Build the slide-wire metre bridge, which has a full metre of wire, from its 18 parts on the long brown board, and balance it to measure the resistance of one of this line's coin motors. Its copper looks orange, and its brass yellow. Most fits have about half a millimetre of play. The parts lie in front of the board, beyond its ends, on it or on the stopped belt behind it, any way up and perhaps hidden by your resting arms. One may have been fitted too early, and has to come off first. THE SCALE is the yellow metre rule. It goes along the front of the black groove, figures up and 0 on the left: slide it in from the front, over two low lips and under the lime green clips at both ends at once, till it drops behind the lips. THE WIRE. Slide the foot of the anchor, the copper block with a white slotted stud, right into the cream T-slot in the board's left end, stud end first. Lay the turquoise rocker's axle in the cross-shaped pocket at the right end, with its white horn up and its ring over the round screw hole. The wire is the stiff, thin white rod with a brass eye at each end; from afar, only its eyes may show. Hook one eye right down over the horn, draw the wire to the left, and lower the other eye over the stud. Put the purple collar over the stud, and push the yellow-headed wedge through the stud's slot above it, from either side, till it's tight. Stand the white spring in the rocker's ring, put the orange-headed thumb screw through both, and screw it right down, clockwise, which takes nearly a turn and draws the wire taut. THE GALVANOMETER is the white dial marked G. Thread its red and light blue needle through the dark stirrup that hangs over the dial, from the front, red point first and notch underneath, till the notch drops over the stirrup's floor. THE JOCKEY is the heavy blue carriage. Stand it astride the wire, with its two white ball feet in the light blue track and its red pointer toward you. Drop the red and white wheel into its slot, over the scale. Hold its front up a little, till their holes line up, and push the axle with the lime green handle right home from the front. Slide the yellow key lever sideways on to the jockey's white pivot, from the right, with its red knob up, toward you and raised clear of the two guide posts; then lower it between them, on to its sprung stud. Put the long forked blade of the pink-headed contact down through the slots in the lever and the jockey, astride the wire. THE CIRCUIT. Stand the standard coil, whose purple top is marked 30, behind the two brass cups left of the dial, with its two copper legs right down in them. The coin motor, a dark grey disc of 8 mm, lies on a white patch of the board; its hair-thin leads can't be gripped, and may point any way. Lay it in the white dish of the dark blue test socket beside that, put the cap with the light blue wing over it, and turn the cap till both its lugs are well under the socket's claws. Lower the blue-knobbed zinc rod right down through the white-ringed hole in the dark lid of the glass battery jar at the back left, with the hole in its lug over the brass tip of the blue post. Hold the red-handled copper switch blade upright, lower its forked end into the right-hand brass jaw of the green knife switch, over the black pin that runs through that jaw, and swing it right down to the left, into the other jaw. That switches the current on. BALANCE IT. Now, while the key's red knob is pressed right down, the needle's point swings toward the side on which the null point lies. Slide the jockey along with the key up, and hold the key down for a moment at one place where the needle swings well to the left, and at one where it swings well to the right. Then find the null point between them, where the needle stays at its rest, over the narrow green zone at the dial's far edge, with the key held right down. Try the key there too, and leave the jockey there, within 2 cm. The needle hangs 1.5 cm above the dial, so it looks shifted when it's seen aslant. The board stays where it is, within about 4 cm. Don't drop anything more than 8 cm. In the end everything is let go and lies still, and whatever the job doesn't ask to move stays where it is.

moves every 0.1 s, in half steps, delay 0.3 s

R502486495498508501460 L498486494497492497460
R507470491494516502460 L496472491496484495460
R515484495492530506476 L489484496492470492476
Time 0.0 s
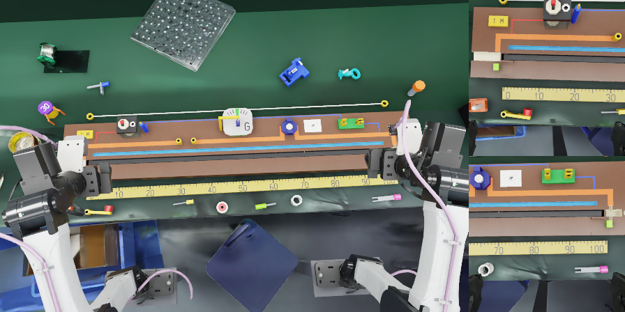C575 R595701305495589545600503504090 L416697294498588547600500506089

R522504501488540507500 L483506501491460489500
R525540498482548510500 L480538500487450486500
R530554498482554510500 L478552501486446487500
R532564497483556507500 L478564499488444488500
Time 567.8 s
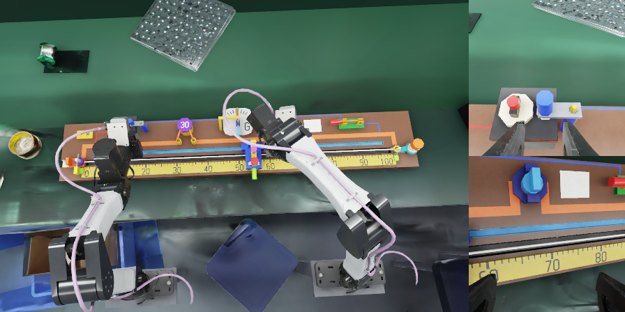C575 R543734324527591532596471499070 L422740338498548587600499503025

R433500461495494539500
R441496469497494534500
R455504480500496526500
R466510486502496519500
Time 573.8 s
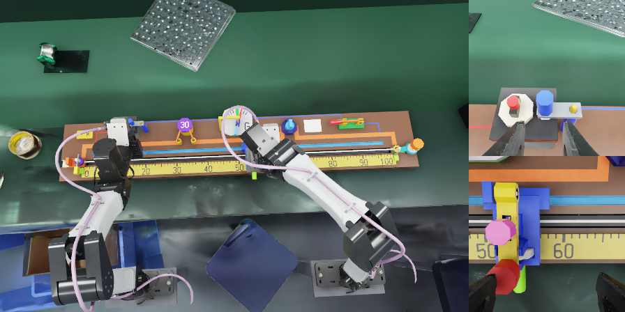C575 R524744316498596528600501505070 L422740338498548587600499503025

R482536514
R486536513506504504500
R491528510509502505500
R493520509509502505500
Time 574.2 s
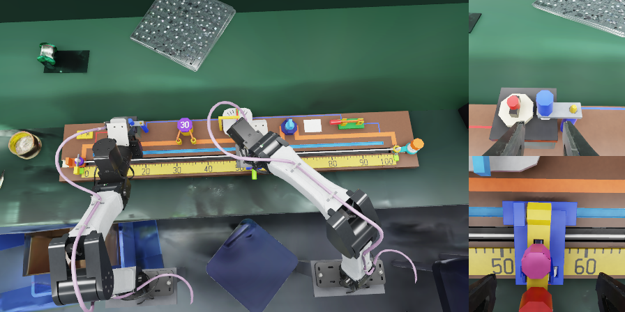C575 R519750319500597525600499505070 L422740338498548587600499503025

R492504512509502505500
R492502512509502505500
R495500509507502506500
R499502507506502504500
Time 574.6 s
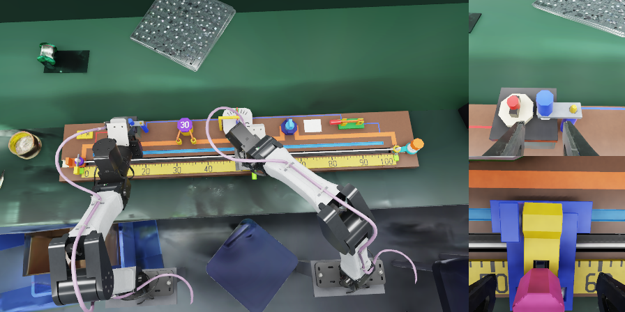C575 R518758319500597525600499505070 L422740338498548587600499503025

R499502507505502502500
R498500510505502502500
R499502509
R501502506
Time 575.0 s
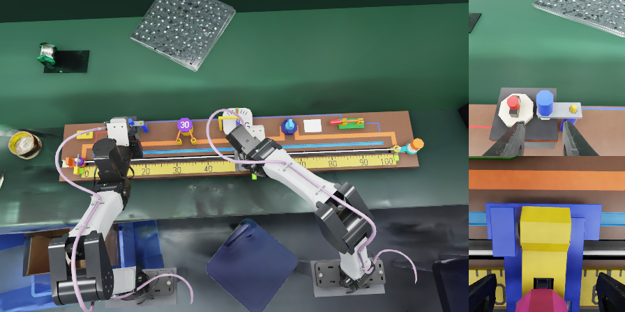C575 R518761320499596526600500505070 L422740338498548587600499503025

R502496506
R501492506
R501488506
R501488506
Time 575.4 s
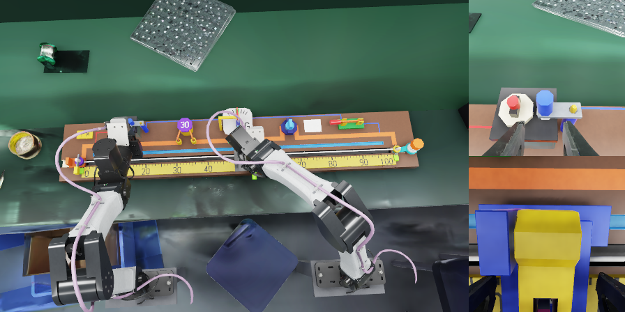C575 R518763320499596527600500505070 L422740338498548587600499503025

R501488506
R501488506
R502488506
R502488506
R500488504
R502488504
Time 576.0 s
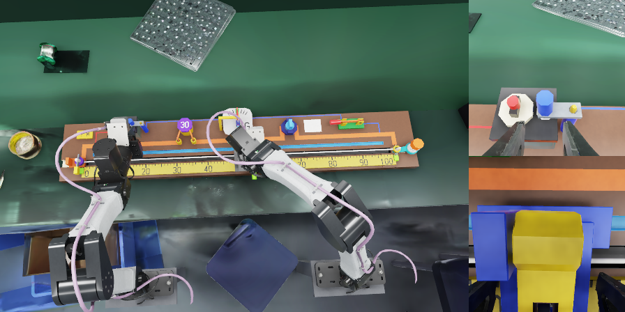C575 R518764320499596527600500505070 L422740338498548587600499503025

R499490503
R499490503
R499490503
R499490503
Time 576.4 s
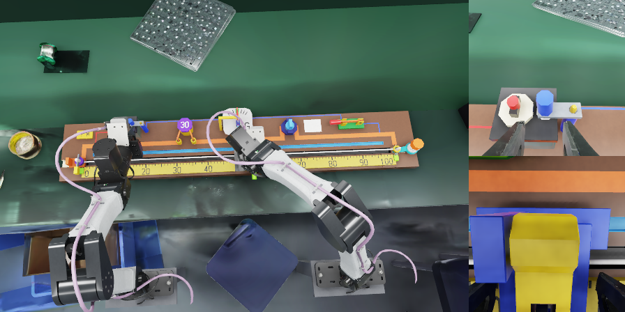C575 R518763321499596528600500505070 L422740338498548587600499503025

R498490501
R498490501
R498490501
R498492501
R500496500
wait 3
R499500498498500501460
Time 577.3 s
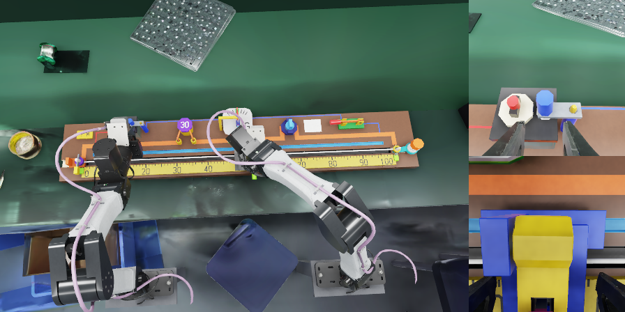C575 R518762321499596528600500504070 L422740338498548587600499503025

R499500498498500501460
R497500499498500501460
R498500501500500500460
R498500501501500502460
R498500501501500502460
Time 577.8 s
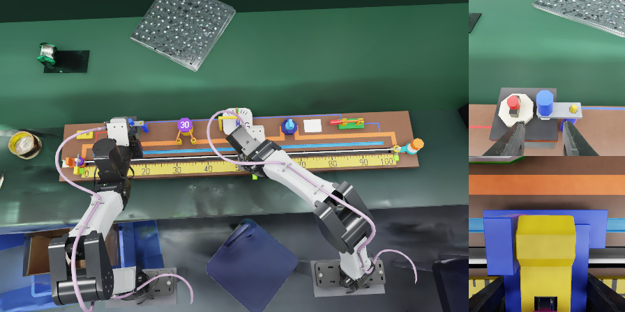C575 R518762321498596528600500504050 L422740338498548587600499503025

R499494498
R498490496499500498490
R525490502
R550488509
R575490507
R599490507
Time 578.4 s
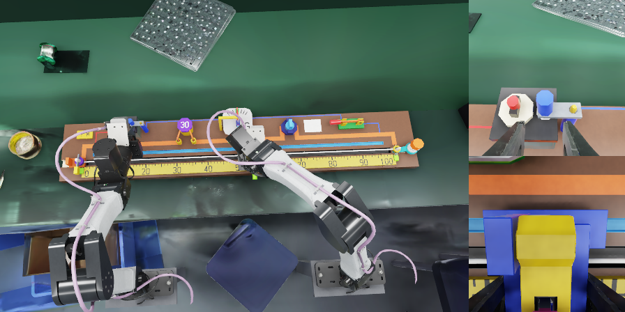C575 R518762321498596528600500504050 L422740338498548587600499503025

R603490506
R594490505
R585490505504494500490
R574490505504494500490
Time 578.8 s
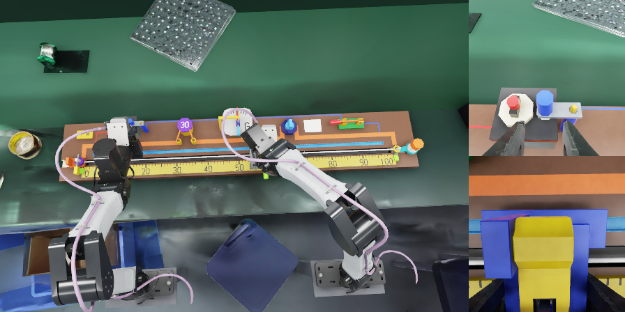C575 R529762321499596527600501503050 L422740338498548587600499503025

R561490504504494498490
R536490502504494498490
R529490501504494500490
R526490500
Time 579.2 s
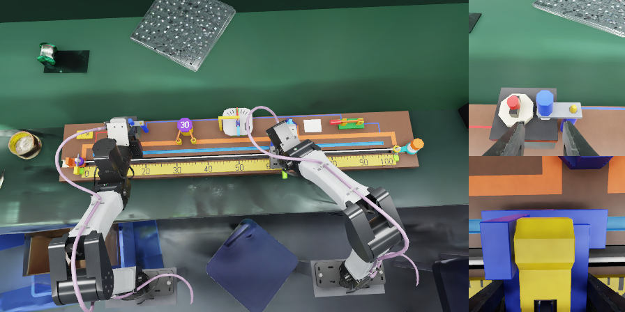C575 R543762322499596528600500502050 L422740338498548587600499503025

R529490501
R528490503
R522490501
R520490500
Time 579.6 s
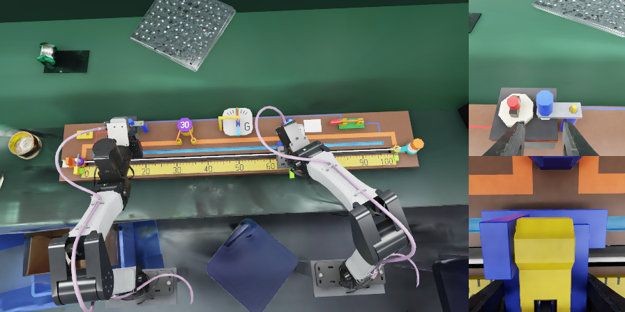C575 R547762322499596528600500503050 L422740338498548587600499503025

R515490500
R511490500
R506490499
R502496499
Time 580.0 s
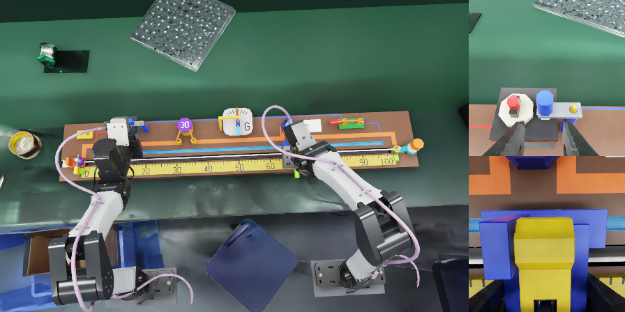C575 R551762322499596528600500503050 L422740338498548587600499503025

R502500499
hold
hold
hold
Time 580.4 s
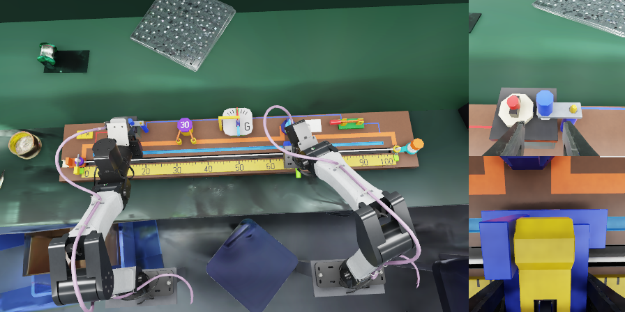C575 R552762322499596528600500503050 L422740338498548587600499503025

hold
hold
hold
hold
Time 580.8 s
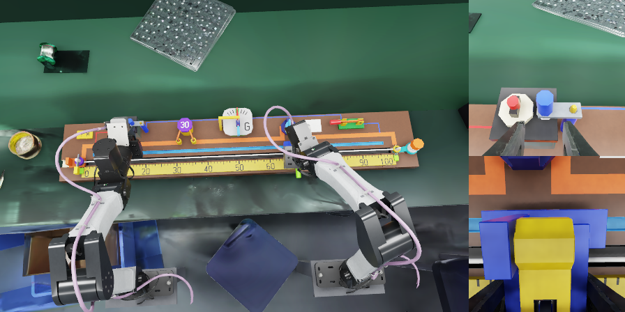C575 R552762322499596529600500504050 L422740338498548587600499503025

hold
R499500498497502499521
R499500498497502499521
R499498498499502498519
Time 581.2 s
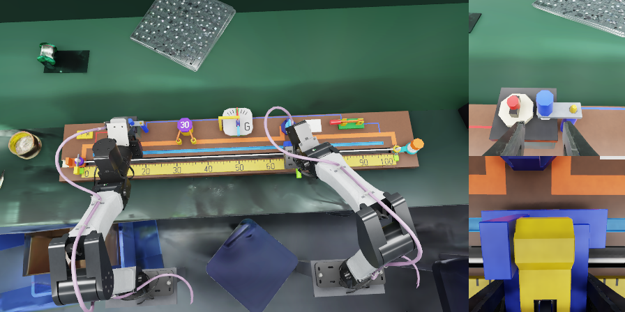C575 R552762322498596529600500505050 L422740338498548587600499503025

R497498499
R499486498
R502474495
R502448495500502500500
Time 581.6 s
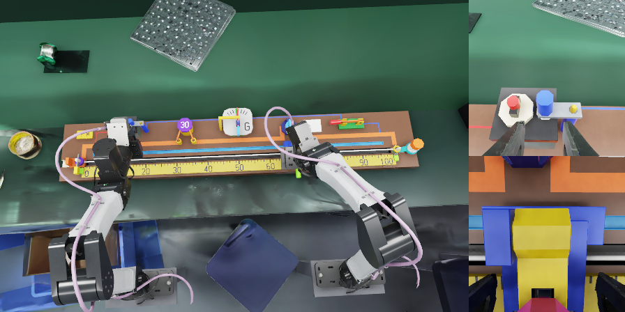C575 R552762322498596529600500505069 L422740338498548587600499503025

R500428496499502503500
R503408497
R505400491
R521422478
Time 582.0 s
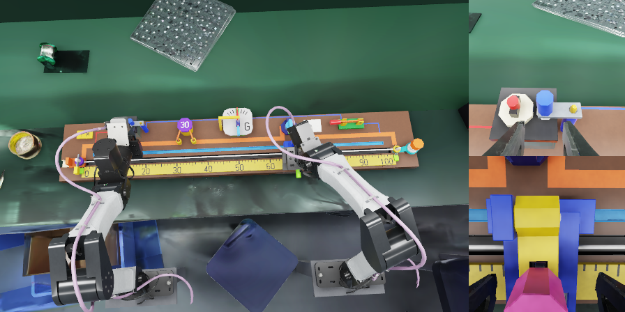C575 R553758321498596529600500505069 L422740338498548587600499503025

R539448468493502499500
R543484464490502498500
R535504470490500498500
R522520475490498498500
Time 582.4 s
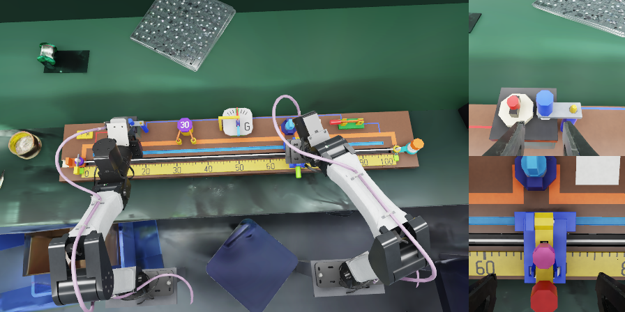C575 R553741322497595532600502505069 L422740338498548587600499503025

R517524479490498498500
R515520485493498499500
R514514487
R512512488
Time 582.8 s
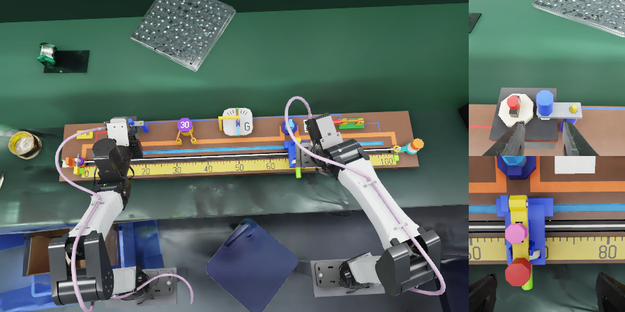C575 R559739318498595531600501504069 L422740338498548587600499503025

R508512492
R502512495
R499512498
R497510499
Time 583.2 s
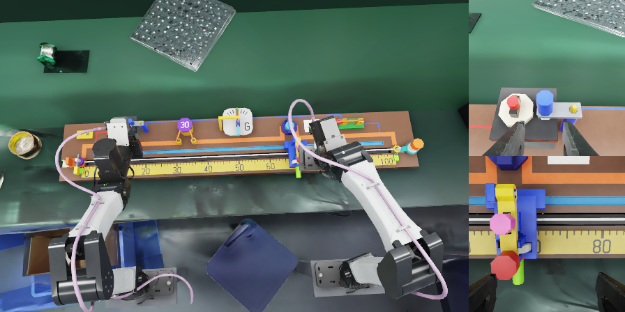C575 R562740316498596530600500504069 L422740338498548587600499503025

R497510499
R497510499
R499510498
R500508500
R500506500
R499504503
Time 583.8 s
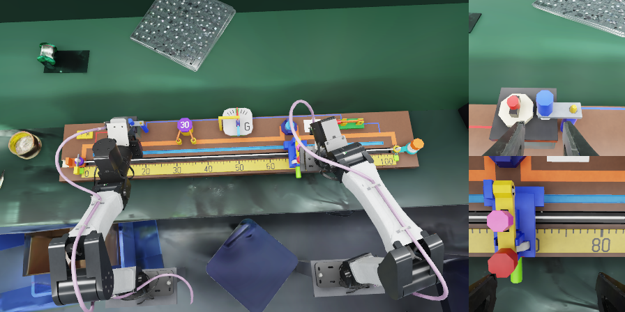C575 R562740316498596529600500505069 L422740338498548587600499503025

R498506501
R500506500
R500506500
R500504500
R500504500
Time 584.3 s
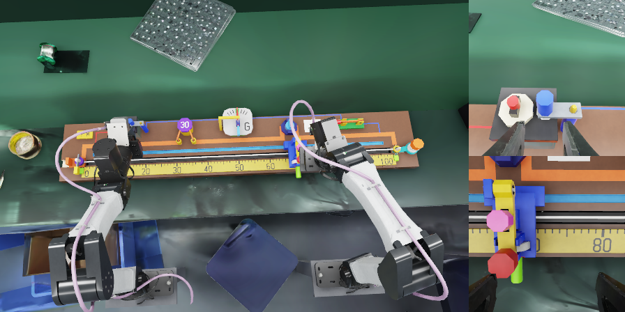C575 R562741316498596529600501505069 L422740338498548587600499503025

R500504500
hold
hold
hold
hold
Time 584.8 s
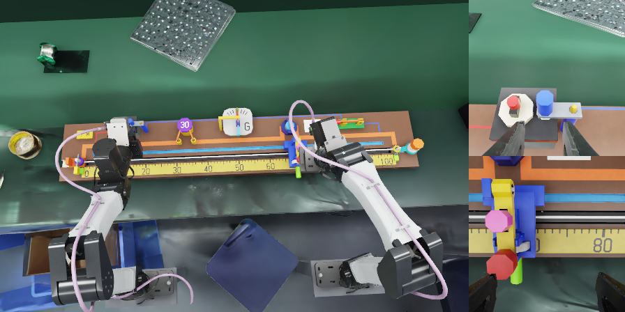C575 R562741316498596529600501505069 L422740338498548587600499503025

R498512501
R498524501
R497532499
R497530499
R497522503
R496518506
R496518506
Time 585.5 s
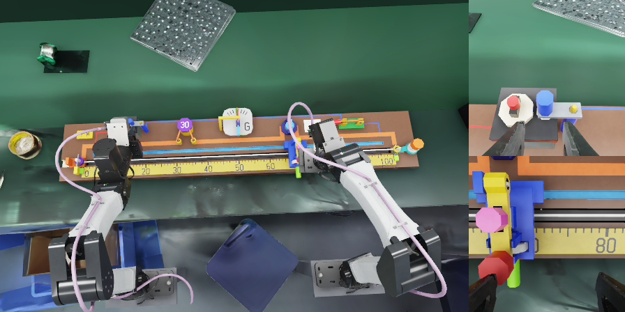C575 R562745315498596527600500505069 L422740338498548587600499503025

R497520503
R497522503
R497516503
R498512505
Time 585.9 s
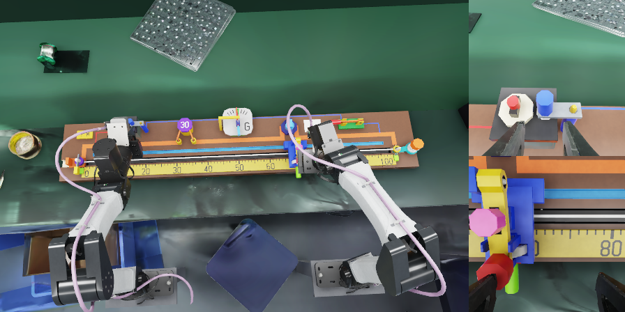C575 R562748315498596528600501505069 L422740338498548587600499503025

R499510503
R499510503
R499510503
R501508502
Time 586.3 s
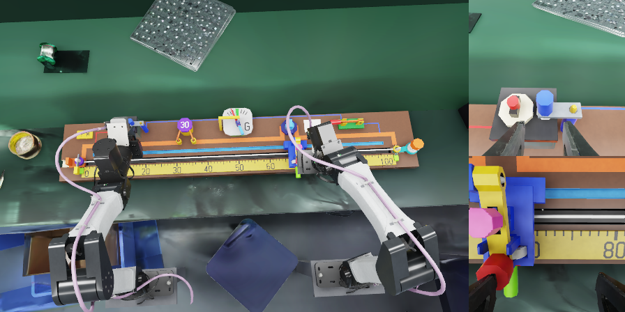C575 R562749315497596528600501505069 L422740338498548587600499503025

R502508504
R502508504
R501508502
R501508502
R502508504
R503508503
R502508504
R501508502
R501508502
R501508502
R502508504
R502508504
R504492498
R506476493
R500458496
R494442501
R469444520
R450458535
R451478528
R463514520
